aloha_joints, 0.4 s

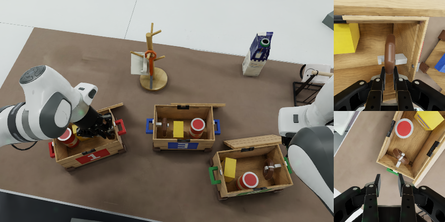R joints 16 -25 1 -131 -6 100 -113, 380 -314 247, -9 -14 -99, 74 66 -17, 34. L joints 2 -19 -16 -148 -29 128 -22, 401 276 104, -2 -30 -95, 52 -82 25, 17. Camera 147 0 880, 44 9 -89, 19 -98 -1
[0.029, -0.330, -0.277, -2.587, -0.511, 2.239, -0.388, 0.19, 0.274, -0.428, 0.018, -2.287, -0.105, 1.739, -1.969, 0.39]

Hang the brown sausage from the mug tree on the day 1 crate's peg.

[0.027, -0.326, -0.280, -2.593, -0.514, 2.252, -0.377, 0.00, 0.274, -0.428, 0.018, -2.287, -0.105, 1.739, -1.969, 0.39]
